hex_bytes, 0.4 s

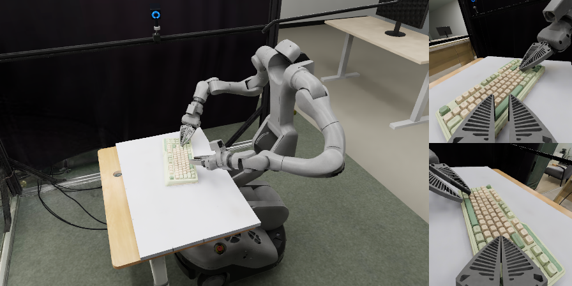R -173 1008 1466, -33 62 -71, -94 -16 30, 0. L -102 993 1305, -74 40 54, 63 14 76, 29. Camera 1074, 0 56 83, 100 0 0

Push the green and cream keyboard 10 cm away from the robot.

79D6A0661899A4679AFFF77E9CE74F7119648DCBFF
